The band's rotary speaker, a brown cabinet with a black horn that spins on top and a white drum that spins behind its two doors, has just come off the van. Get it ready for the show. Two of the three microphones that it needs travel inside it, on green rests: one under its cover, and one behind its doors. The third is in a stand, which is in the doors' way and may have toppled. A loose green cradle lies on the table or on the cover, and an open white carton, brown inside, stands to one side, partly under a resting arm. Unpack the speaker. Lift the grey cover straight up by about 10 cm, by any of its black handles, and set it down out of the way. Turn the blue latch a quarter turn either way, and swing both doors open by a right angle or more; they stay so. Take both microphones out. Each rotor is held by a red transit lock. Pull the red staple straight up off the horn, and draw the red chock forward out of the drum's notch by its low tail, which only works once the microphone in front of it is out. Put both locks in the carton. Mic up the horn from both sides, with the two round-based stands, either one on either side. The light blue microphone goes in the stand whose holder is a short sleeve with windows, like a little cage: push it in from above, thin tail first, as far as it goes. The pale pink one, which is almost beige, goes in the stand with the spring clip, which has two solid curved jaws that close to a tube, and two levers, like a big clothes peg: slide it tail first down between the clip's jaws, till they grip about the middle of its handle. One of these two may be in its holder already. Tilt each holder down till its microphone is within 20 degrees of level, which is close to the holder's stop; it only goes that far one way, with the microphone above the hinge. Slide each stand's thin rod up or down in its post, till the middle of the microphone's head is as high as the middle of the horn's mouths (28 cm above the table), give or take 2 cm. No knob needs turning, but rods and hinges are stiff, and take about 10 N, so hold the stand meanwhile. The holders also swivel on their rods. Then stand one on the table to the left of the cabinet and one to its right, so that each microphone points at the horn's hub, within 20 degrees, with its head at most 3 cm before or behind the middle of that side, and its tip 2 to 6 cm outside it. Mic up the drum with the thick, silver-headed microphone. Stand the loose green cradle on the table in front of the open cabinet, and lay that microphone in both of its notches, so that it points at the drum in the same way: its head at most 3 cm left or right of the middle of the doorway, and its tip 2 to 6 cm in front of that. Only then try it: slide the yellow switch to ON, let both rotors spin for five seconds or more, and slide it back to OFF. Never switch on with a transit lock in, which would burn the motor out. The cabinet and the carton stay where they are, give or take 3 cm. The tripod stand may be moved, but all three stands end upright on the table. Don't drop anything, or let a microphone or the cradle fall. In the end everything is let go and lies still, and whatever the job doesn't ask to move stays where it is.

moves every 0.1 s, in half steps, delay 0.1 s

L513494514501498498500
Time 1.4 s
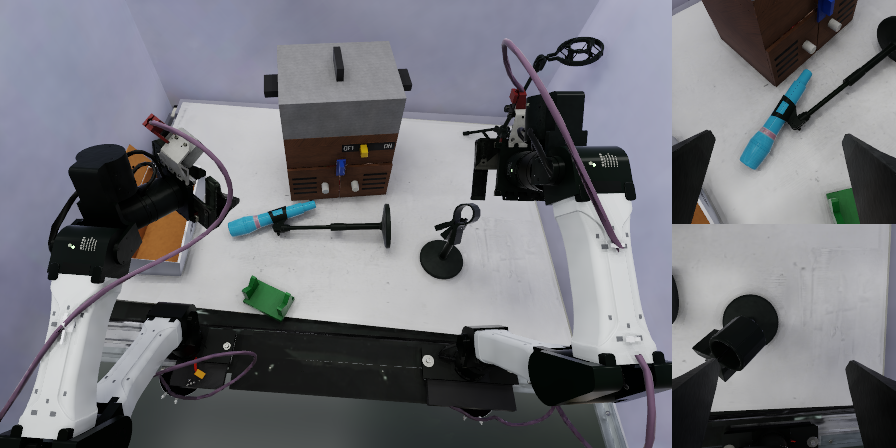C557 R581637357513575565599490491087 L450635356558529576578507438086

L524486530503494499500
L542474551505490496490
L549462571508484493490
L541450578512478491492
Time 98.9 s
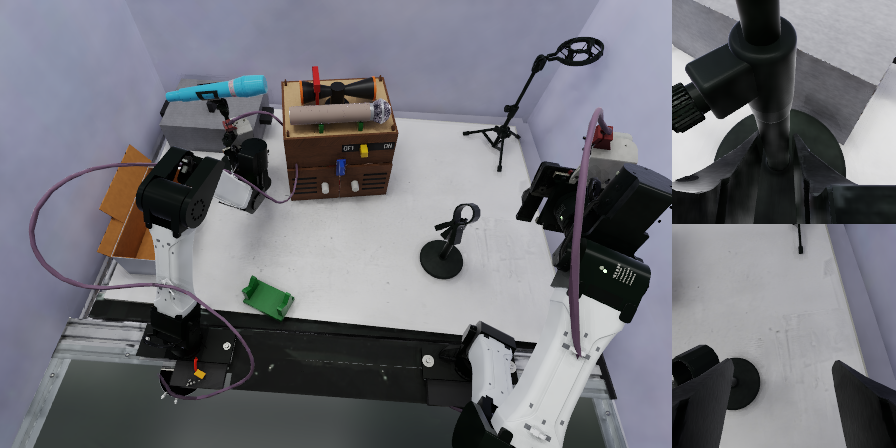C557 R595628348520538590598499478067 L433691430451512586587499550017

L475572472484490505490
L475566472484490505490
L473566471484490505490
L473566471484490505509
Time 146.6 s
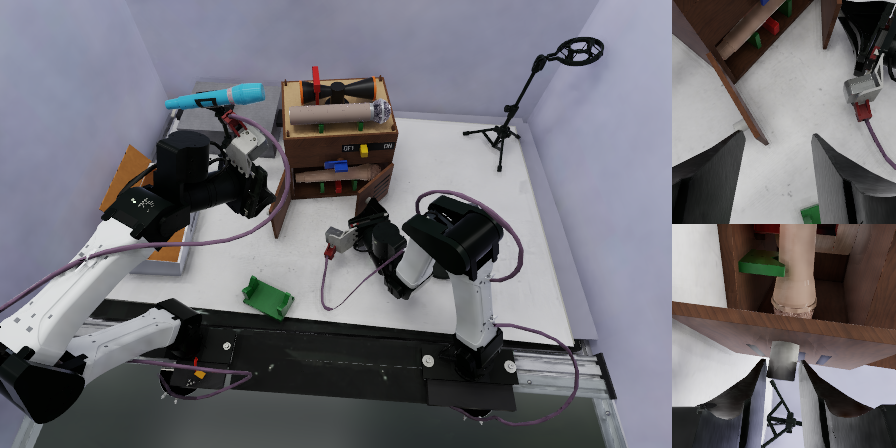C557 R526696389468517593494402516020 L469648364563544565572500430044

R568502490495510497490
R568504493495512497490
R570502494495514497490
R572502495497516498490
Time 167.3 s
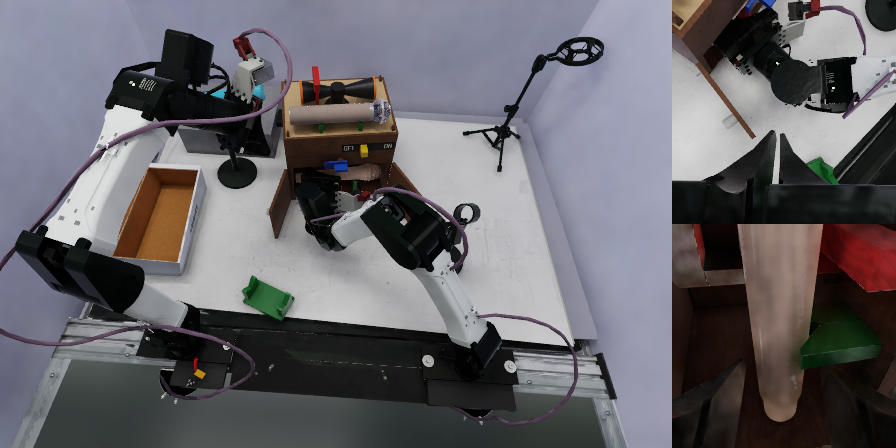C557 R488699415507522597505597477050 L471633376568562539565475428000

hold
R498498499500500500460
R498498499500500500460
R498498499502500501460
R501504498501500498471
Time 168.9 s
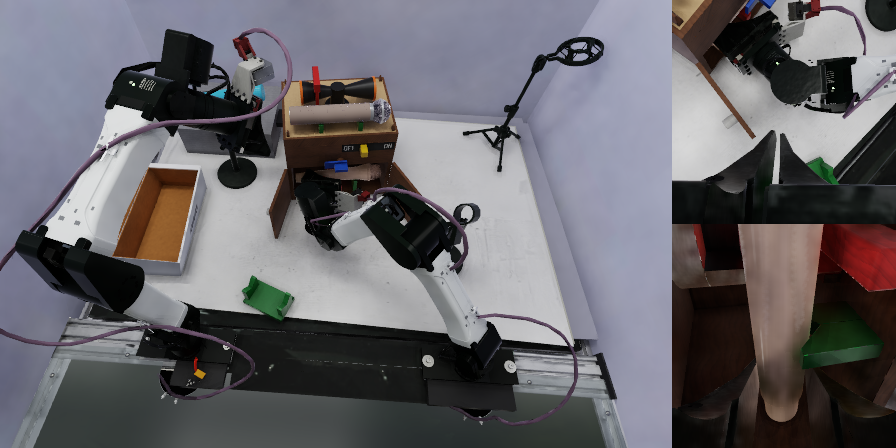C557 R489698414507522597504597477030 L471633376568562539565475428000

R510466397
R505472390499494497490
R508460397504492497490
R514446425506494501490
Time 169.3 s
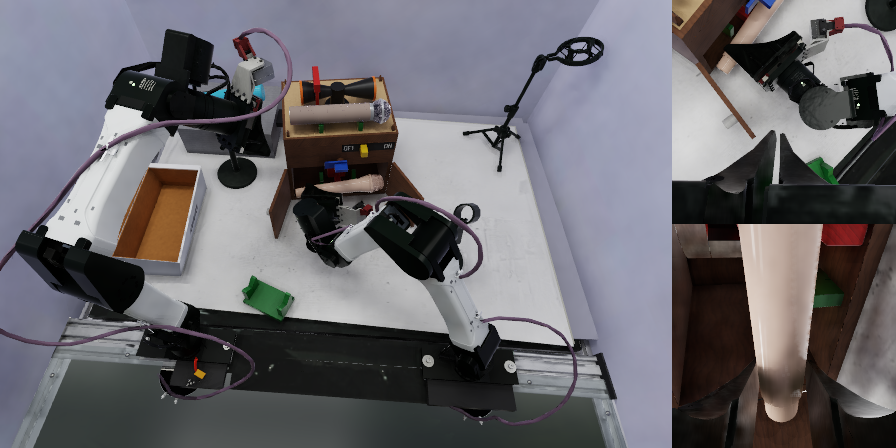C557 R489699400505525597510596475030 L471633376568562539565475428000

R512422433510488499490
R506412432513480493490
R506418437512478491490
R497414432513470485490
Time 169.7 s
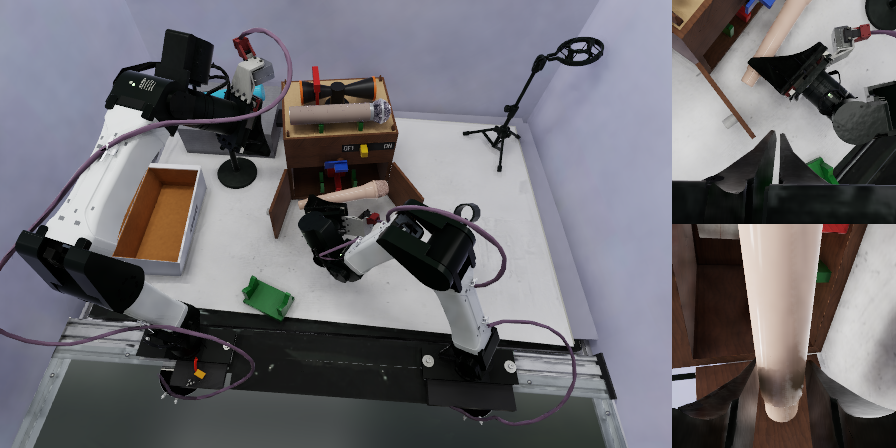C557 R492694389501524597517596476030 L471633376568562539565475428000

R491414431513462482490
R491418426512454475490
R488414424513450473490
R483420433517448470490
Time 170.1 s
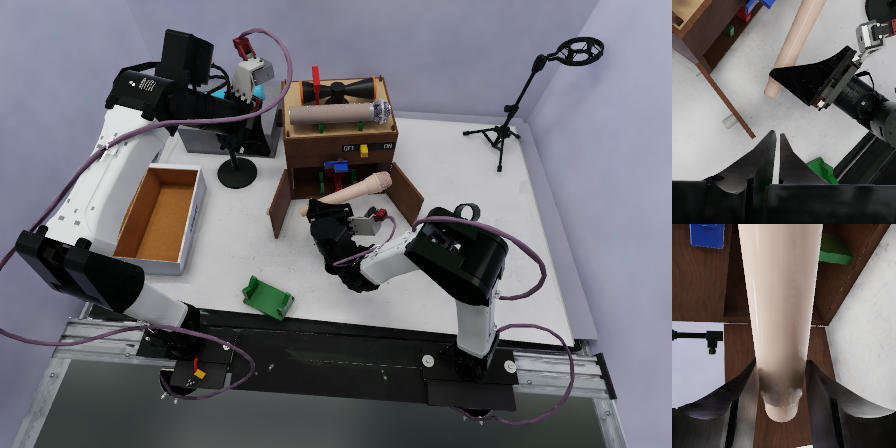C557 R493685381489521597530594483030 L471633376568562539565475428000

R478432437518448469490
R475450447521448466490
R474458453524448465490
R474464465528448467490
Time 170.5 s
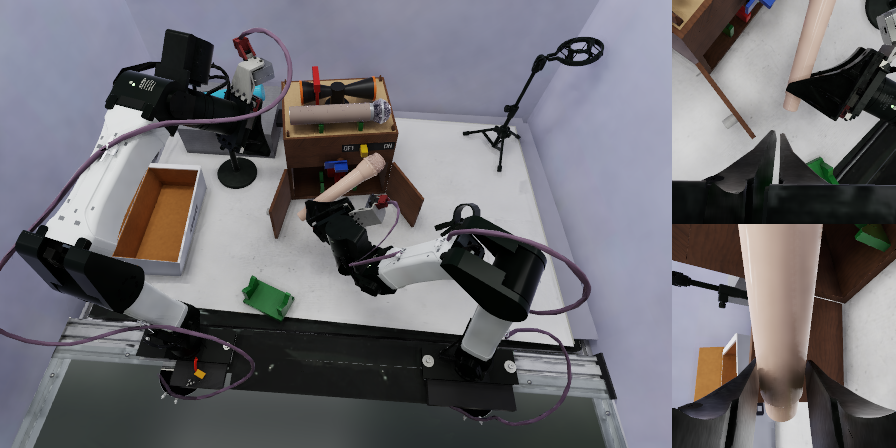C557 R491677374472518594546589496030 L471633376568562539565475428000

R474462476533450470490
R472460489538452473490
R471460498542454475490
R467466502543452476490
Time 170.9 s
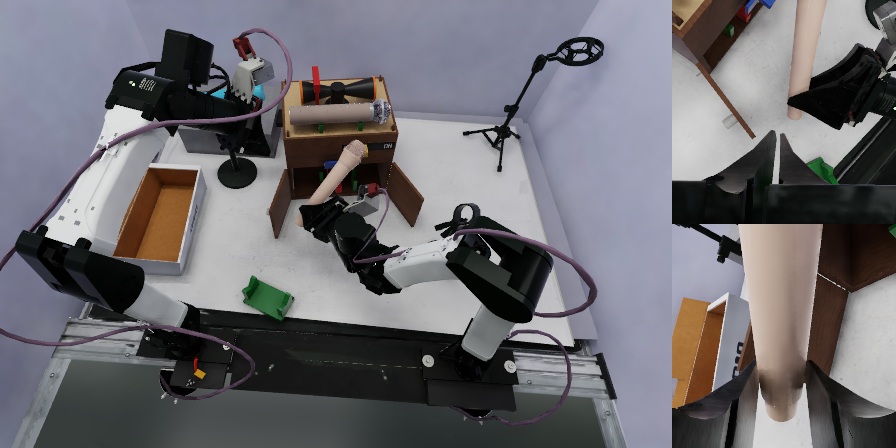C557 R488676372456515589559579516030 L471633376568562539565475428000

R464476503544452474490
R460480505544452474490
R458468506545452477490
R454452504547452483490
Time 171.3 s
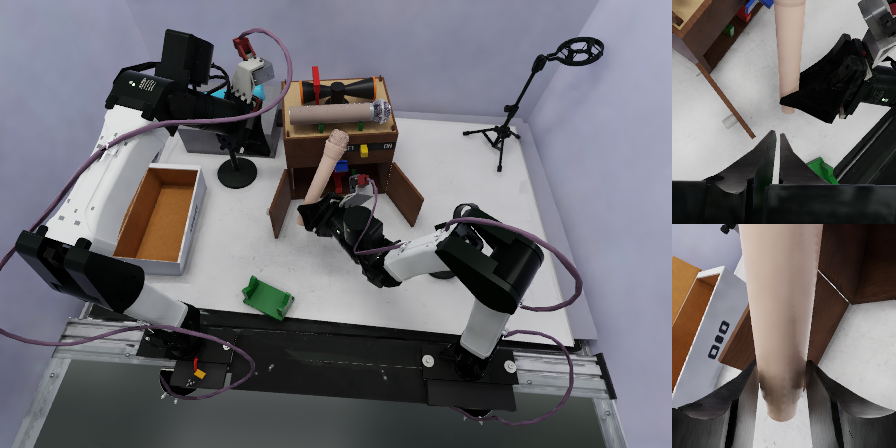C557 R486679375443513581567565536030 L471633376568562539565475428000

R456442505545456489490
R462442499537466496490
R470448492527474501490
R476450489519482506490 L507508504503498499516
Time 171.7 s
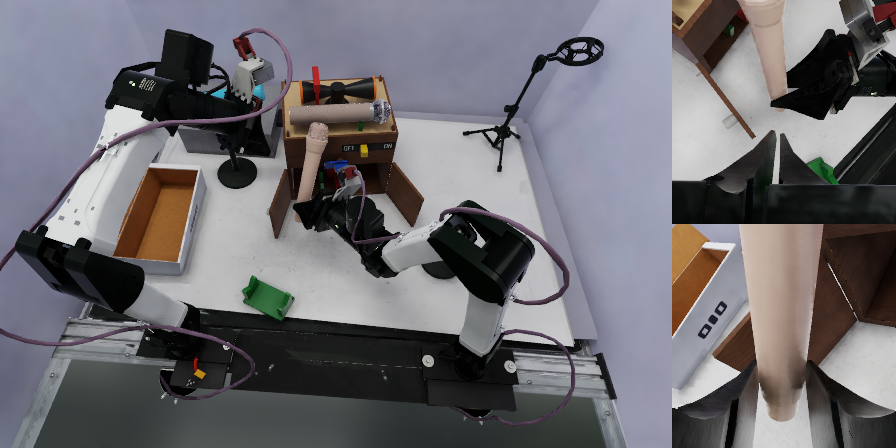C557 R483679377432510573566553554030 L471633376568562539565475428000

R482452492517486510490 L516518509505496498516
R484452496515490511490 L522526515509494496532
R486450497515490511490 L525532521512490495518
R486452497515492511490 L522520522511492497513
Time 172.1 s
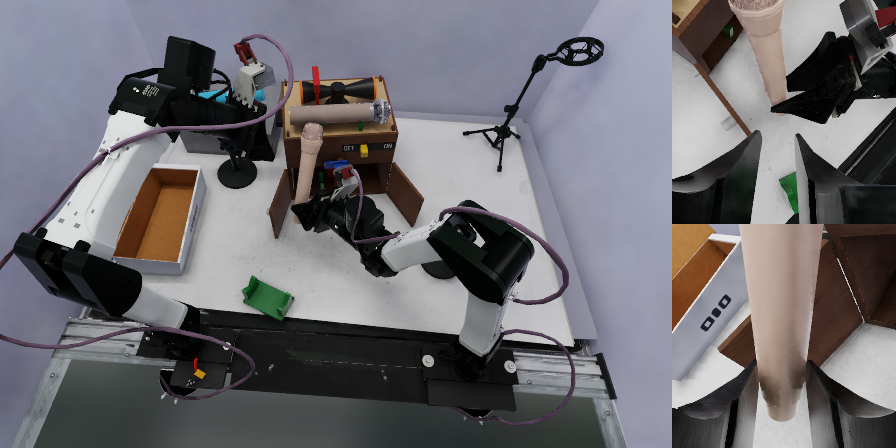C557 R482679376430509571564551557030 L472636376568562540565475428026

R486452497514492512490 L522514526512490495518
R486452497514492512490 L521510528514490496517
R488452498512492511490 L521516523511490497512
R486452497512492511490 L517512519508490498500
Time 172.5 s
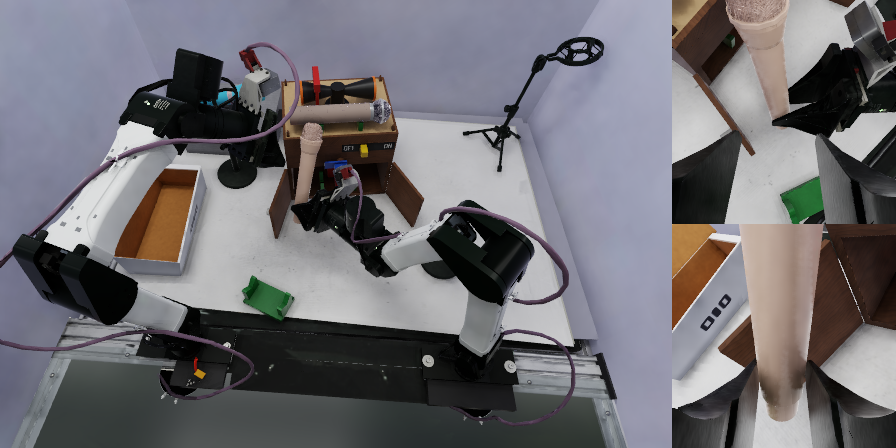C557 R482679376430509570564550558030 L475639378568559543566477428049

R488452498512492511490 L514508520511490497516
R488452498512492511490 L513510519511490497516
R488452498512492511490 L515514518511490497512
R488452498512492511490 L517514519508492498500
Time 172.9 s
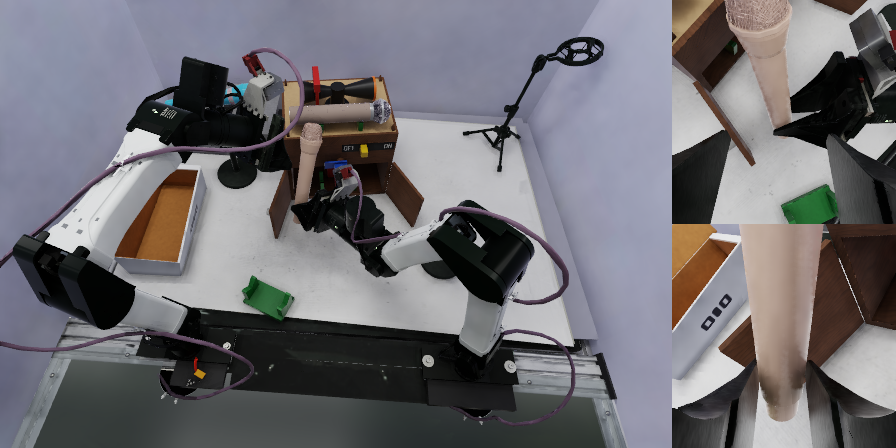C557 R481679376429509570564550558030 L476641379568557546567478429065

R488454498512492511490 L515508518508492498500
R489454499512494511490 L510504515507492499500
R491460500510496510490 L507504513505494498500
R494468499508498507490 L506506510504494500500
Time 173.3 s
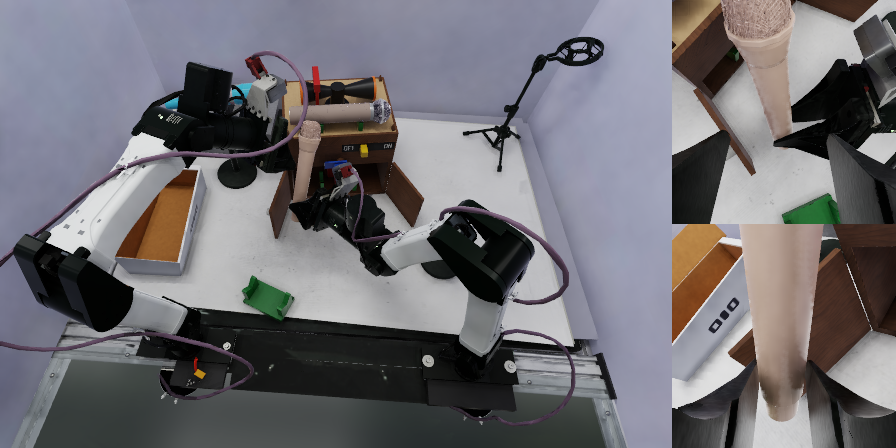C557 R481676376428506569562550560030 L477642380568555548567479429065

R494472499508498507490 L505506507503494499500
R496474500508498507490 L505506507503494499500
R497474498506498506490 L505506507
R497476498506498506490 L503506506
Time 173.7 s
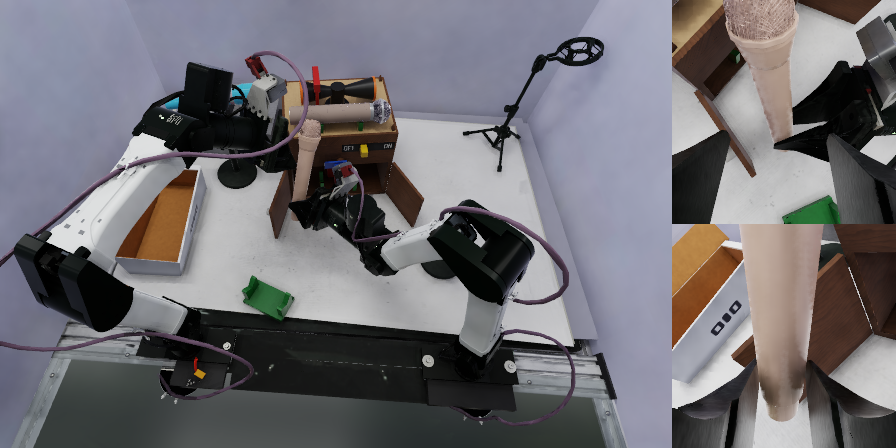C557 R480676376428505569561550561030 L478642381568555548567479429065

R497478498506498506490 L503506506
R497478498506498506490 L504506505
R497478498506498506490 L504504505
R497478498504498505490 L503504506
R497480498504498505490 L503504506
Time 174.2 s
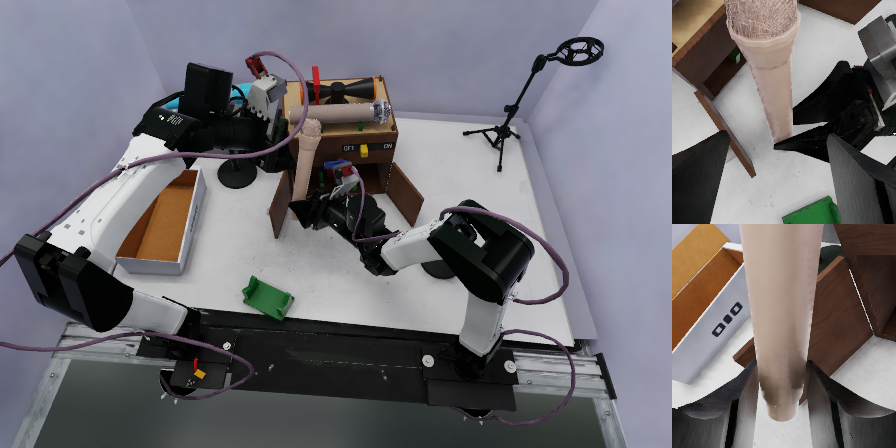C557 R480675376428505569561550561030 L478642381568555549568479429065

R497480498504498505490 L503504506
R497482498504498505490 L503504506
R497482498504498505490 L503504506
R497482498 L504504505
R497482498 L503502502
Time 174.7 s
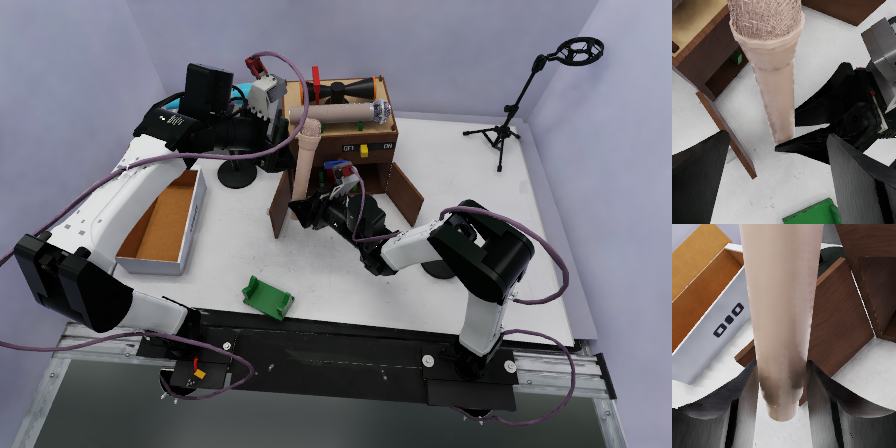C557 R480675376427504569561550561030 L478642381567555550568479430065

R497484498 L503500504
R498484499
R498484499
R498486499
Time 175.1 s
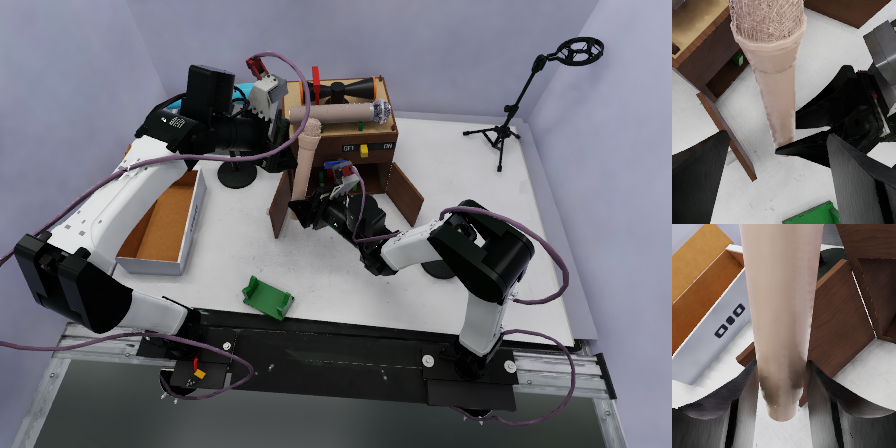C557 R480675376427503568560550562030 L478642381567554551569480431065

R498486499
R498486499
R498486499
R498486499
R498486499 L510514506496502503500
R498488499 L520526514493504505500
R498490499 L529540521488506505500
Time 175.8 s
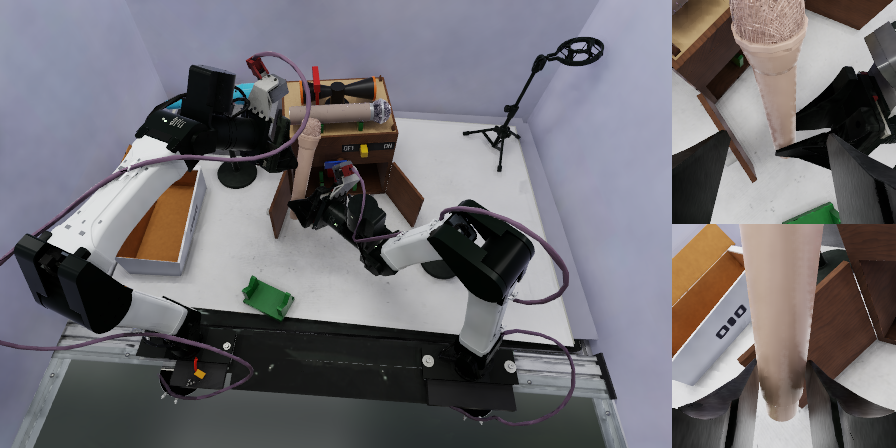C557 R480674376427503568560550562030 L479642381567554551569480430065

R500490500 L535550531484506507500
R500492500 L525534528490504506500
R500492500 L526518526494504503500
R500492500 L523502524
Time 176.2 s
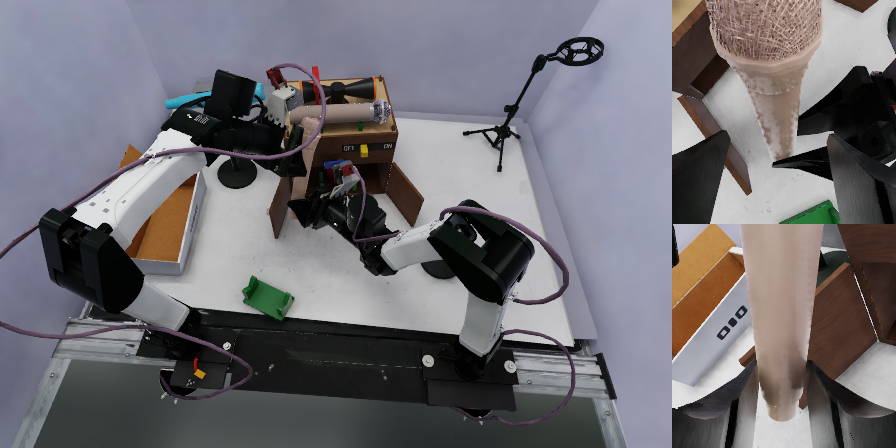C557 R480674376427502568560550562030 L483652384566562543568476431065

R500492500 L523496524500504500500
R500492500 L521502523
R500492500 L518502521497502501500
R500492500 L517502519
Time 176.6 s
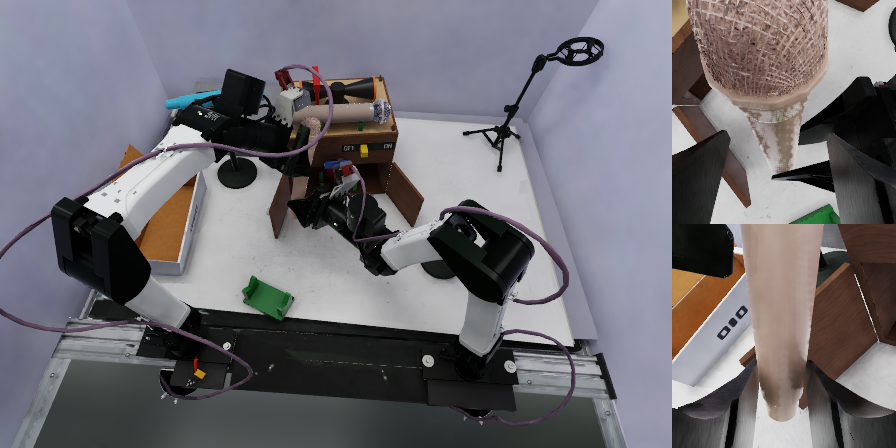C557 R480674376427502568560550562030 L485654386566563541567476430065

R500492500 L517500519497502501500
R500494500 L517500519
R501494498 L516500520497502501500
R501494498 L513500517
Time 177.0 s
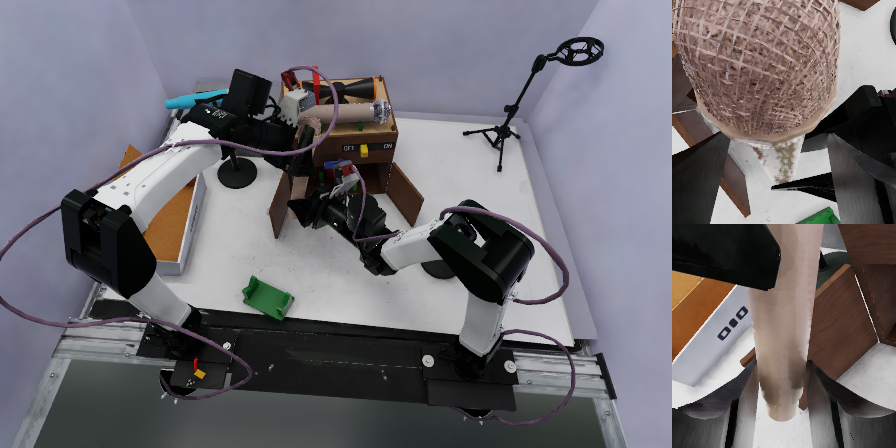C557 R480674376427502568560550562030 L487656387566564540567475430065

R501494498 L511496513
R501494498 L507492508
R501494498 L505490507
R501494498 L504490509
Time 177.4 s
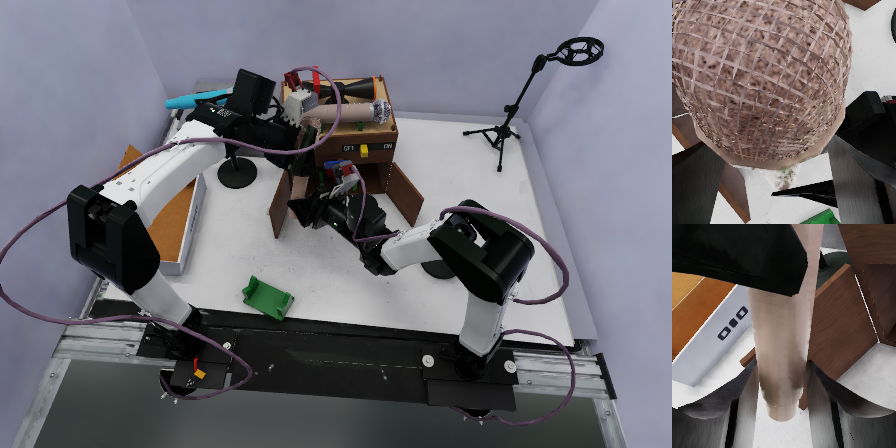C557 R480674376427502568560550562030 L488657388566565539567475430065

R501494498 L504490509500502500460
R501494498 L504490509500502500460
R502496501 L504490509500502500460
L502492508500500500467
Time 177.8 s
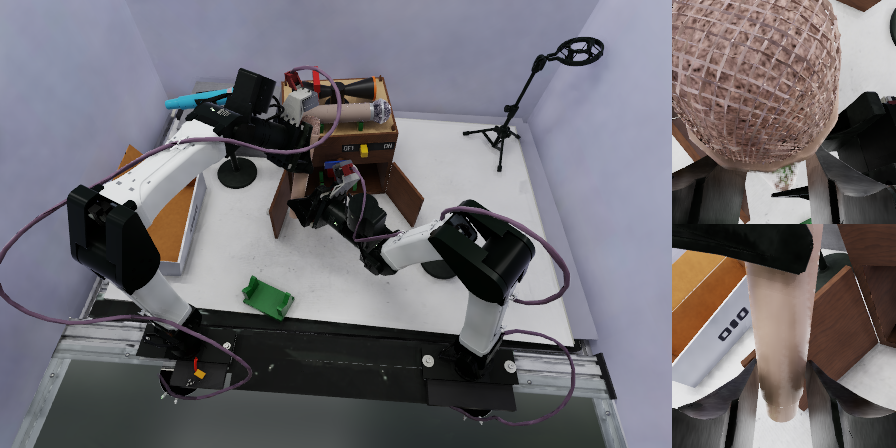C557 R480673376427502568560550563030 L488657388566564539566474430034

L502494508500500500467
L502494508500500500467
L501494507
L501494507
L501494507
L501494507
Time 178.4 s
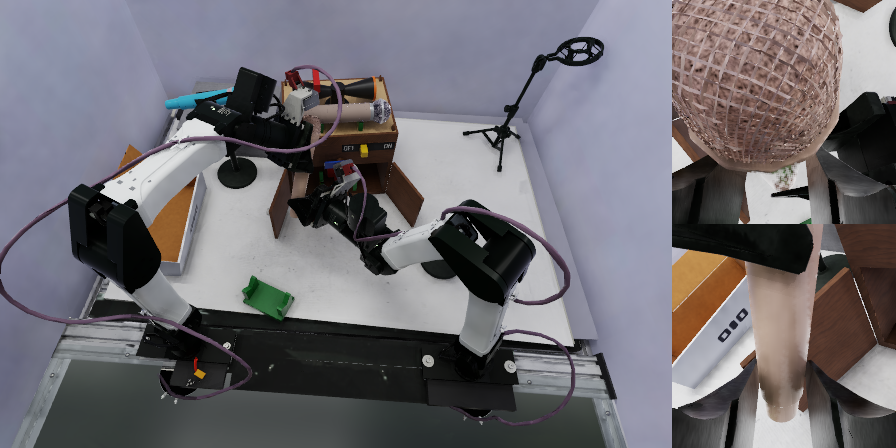C557 R480673377427502568560550562030 L488657388566565539566474430034

L502494505
L498496503
L498498503
R499504497 L498498503
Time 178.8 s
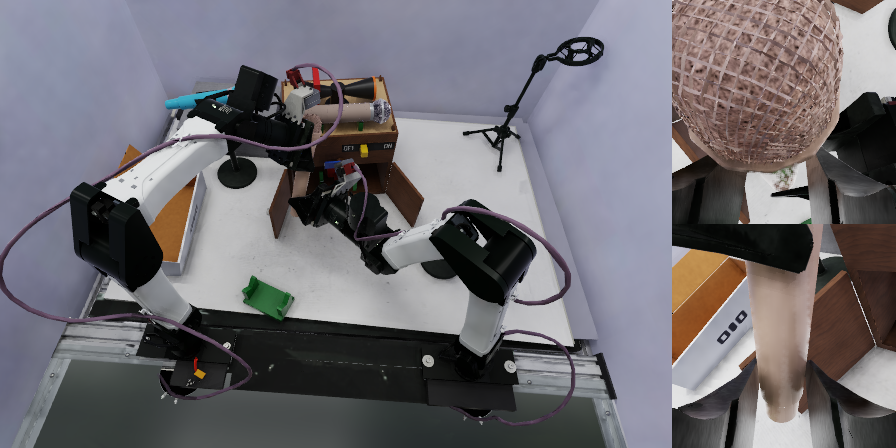C557 R480672377427501569560550562030 L489656389566565538566474430034

R499504497 L499498502
R499502497
R499504497
R499502497
R499504497
R499504497
R499504497
R499504497
R499504497
R499504497
R499504497
R499504497
R499504497
R499504497
R499504497
R499504497
R499504497
R499504497
R499504497
R499504497
R499504497
R499504497
R499504497
R499504497
R499504497498500499514
R499504497498500499511
R498504499498500499511
R502504501
R504504505
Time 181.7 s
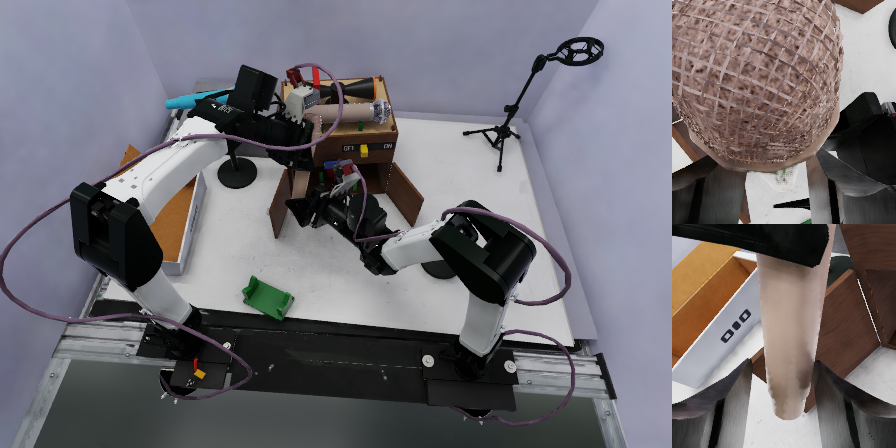C557 R480672376427501568559550563040 L489656389566565538566474430034

R506506506
R506506506499502497520
R506506506499502497520
R506506506498502499514
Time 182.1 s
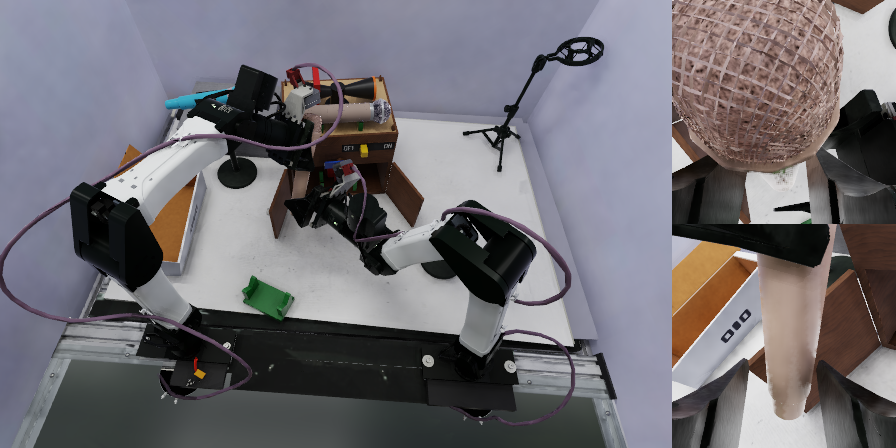C557 R480672376427501568559550563052 L489656389566565538566474430034

R506506506
R506506506
R506506506
R506506506
R506506506
R521506491
R536506477
R557504456499502497500
R569496447502502497500
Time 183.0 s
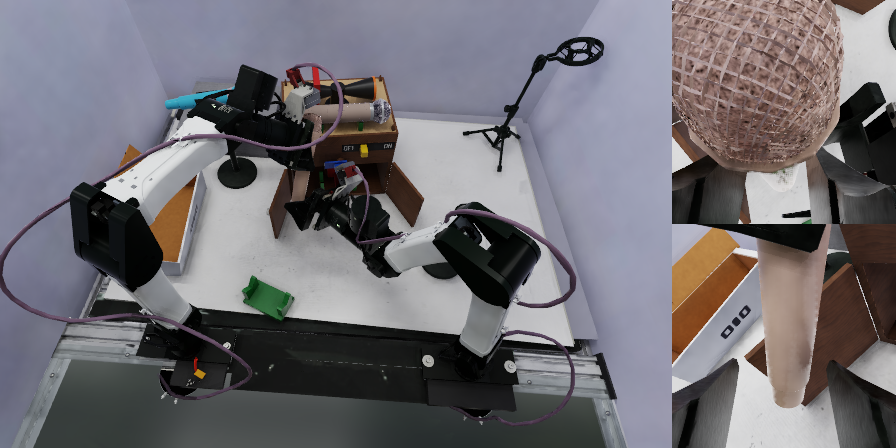C557 R481672375427502568559550563060 L489656389566565539566474430034

R558492459
R561480473507502492500
R565478482508502486500
R579482482507504479500
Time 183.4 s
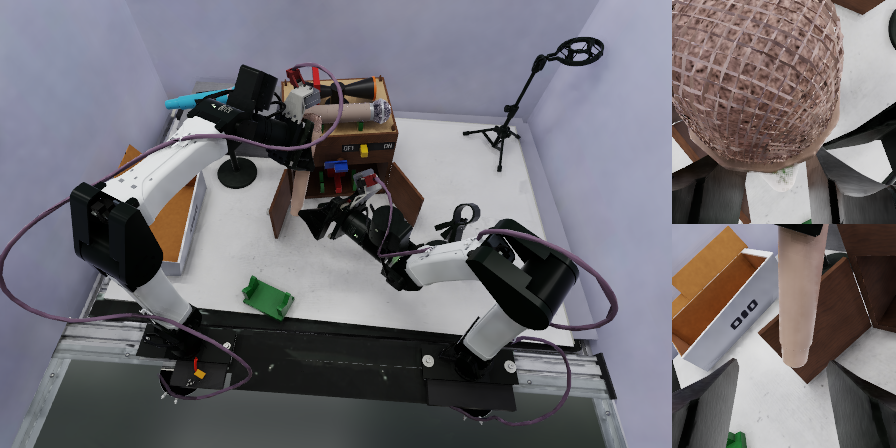C557 R491667367427499568559549564060 L489656389566565539566474430034

R582484482509504473500
R576494483507502467500
R574508487504500461500
R555534492496500463500
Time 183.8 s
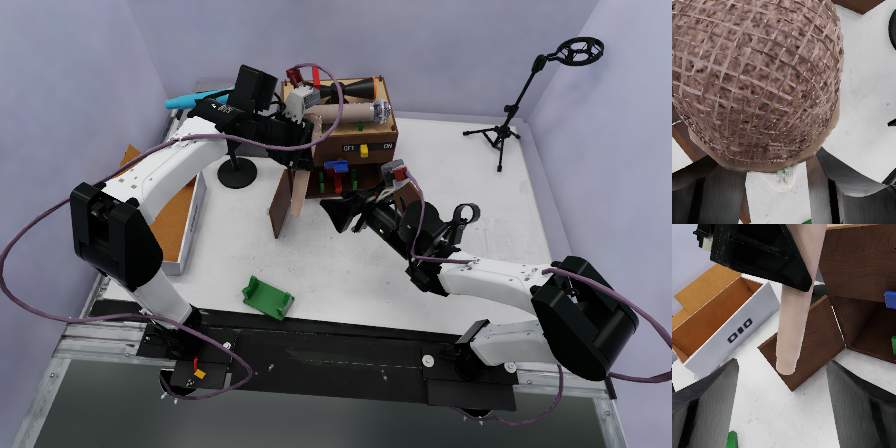C557 R503653365429492570563540567060 L489656389566565539566474430034

R553536491494500462500 L491494492500494500490
R553532491494500462500 L480486486500486500490
R563512490498500462500 L472480480502478501490
R551504494501500470500 L473480478500480500490
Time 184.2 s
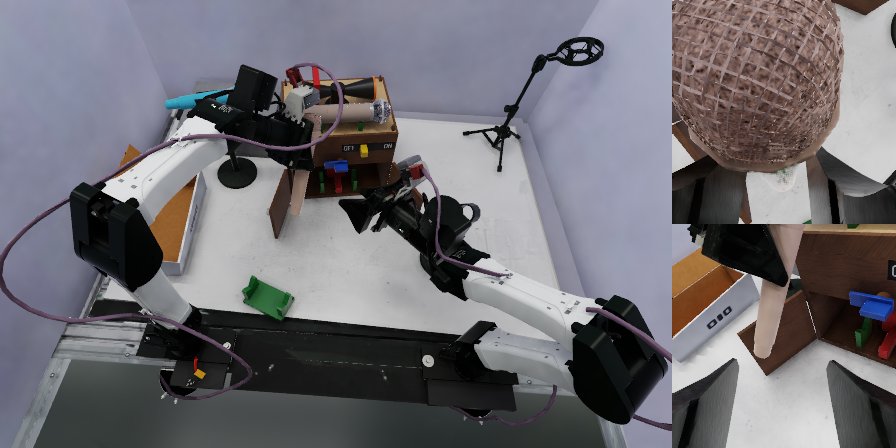C557 R513651363430498572568530567060 L488655389565565540568475431034

R549492495502498471500 L467478470501474498490
R549490495501498470500 L463480468499470497490
R561482493502498469500 L457484462497466498490
R549484495500498475500 L467486470497472498490
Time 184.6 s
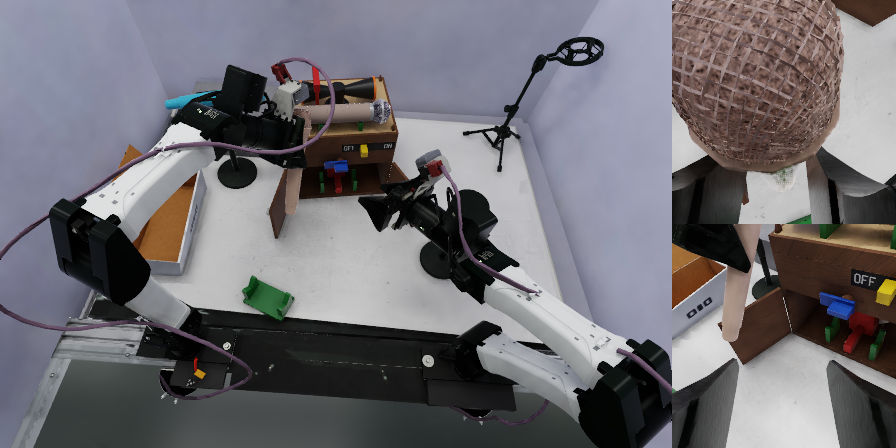C557 R523645362432501573572519567060 L484651387560563549575477438034

R546482492501496473500 L467486470497470496490
R546490492498496471500 L464494466496468495490
R559486492500498468500 L458496460496464495490
R549488495500498475500 L468494468496472495490
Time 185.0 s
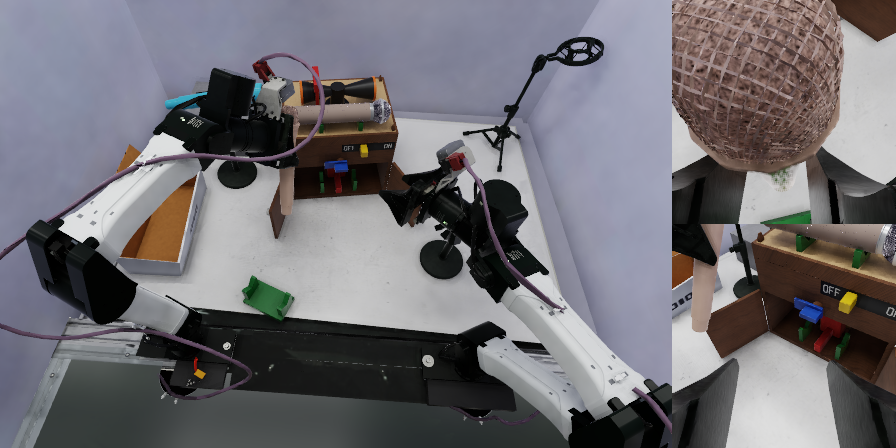C557 R530639362433503574574510567060 L480647384556561557581476446034

R545486489500496475500 L467488470498470495490
R548492488496494475500 L464494470497470494490
R561484489497496473500 L458498465495466493490
R549486491498498478500 L465502469497472494490
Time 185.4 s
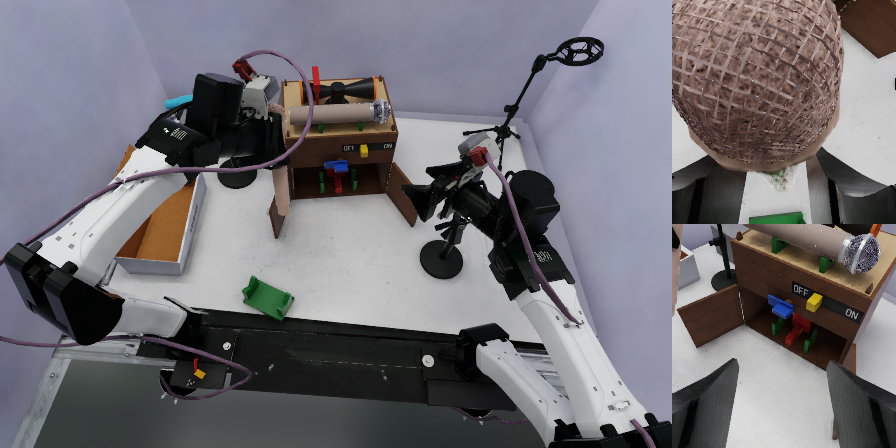C557 R540633361435505576576499565060 L475643381550557565586475456034

R546498480494496478500 L465500469498470492490
R551514474488498477500 L464502470496470491490
R572514474486502476500 L460500468497466489490
R555514480487502481500 L466502474496472491490
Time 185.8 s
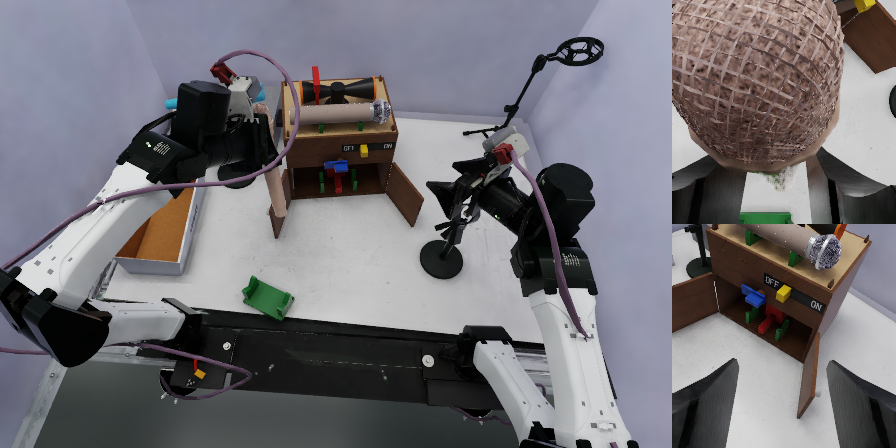C557 R550628359439508579578489562060 L471639377545553572589471466034

R543534472481500485500 L466502474497472489490
R538554464476500486500 L465506473497472489490
R558562459472508484500 L461508471495468488490
R548550467476508489500 L468508475496474491490
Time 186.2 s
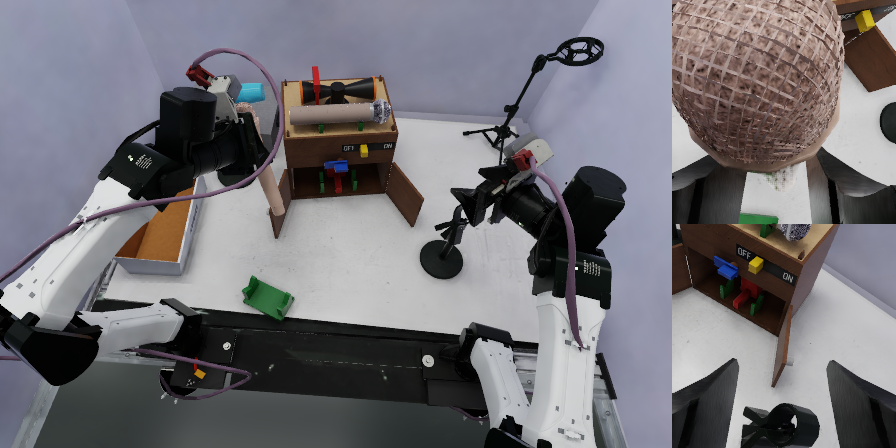C557 R561628356446515583580482556060 L467635374539548578591466475034

R535558462474506492500 L465504476497472489490
R531570462470506497500 L464508478498470487490
R541580456468512496500 L459510475496468486490
R531566465472508500500 L466512479497474489490
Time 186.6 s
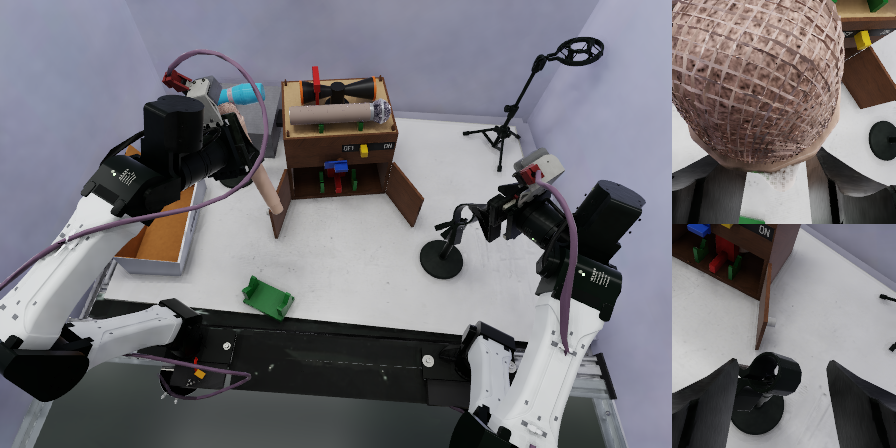C557 R572635350458526587585479548060 L462631371533542584590459485034

R526568462472506500500 L465510480498474487490
R524572461474506501500 L465512480498472487490
R533582457471512502500 L464512478497470485490
R524570465474508506500 L469512482498474487490
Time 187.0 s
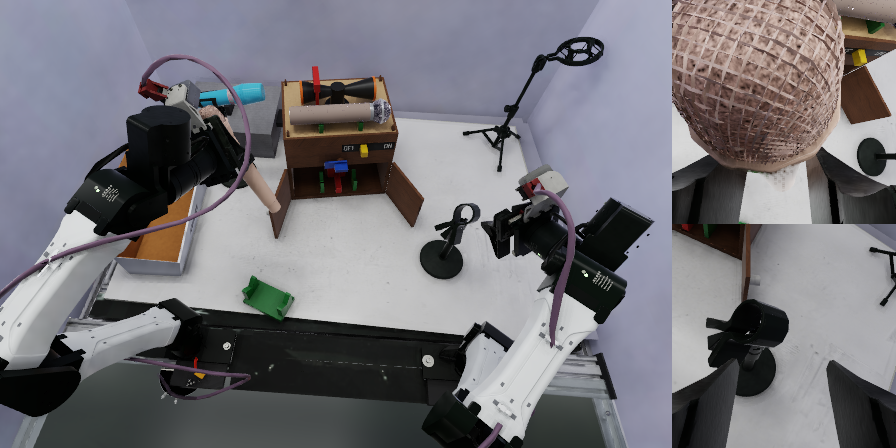C557 R580643346469536588589477540060 L458628368527537589588453493034

R516582468474504510500 L466510483498474487490
R515594469474502513500 L463514484498472487490
R522608469475504516500 L462512481498470483490
R515588474479502518500 L469518485497476489490
